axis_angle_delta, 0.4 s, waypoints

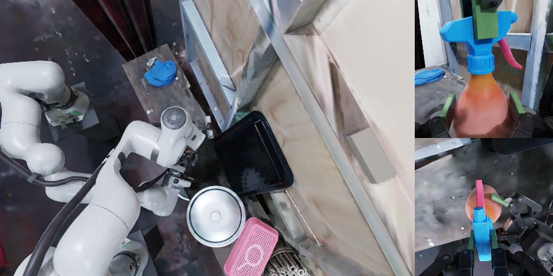R 446 -18 203, 0 1 -100, -22 -97 -1, 18. L 444 -19 105, 67 74 1, 74 -67 0, 73. Camera 463 -206 1188, 7 15 -99, 91 -41 0

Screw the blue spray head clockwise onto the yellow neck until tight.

right position: 0.1 -0.1 0.0; rotation: -0.01 0.00 -1.00 2.5; gripper: 0.0
left position: 0.0 0.1 -0.4; rotation: -0.73 0.68 0.08 0.7; gripper: 4.5
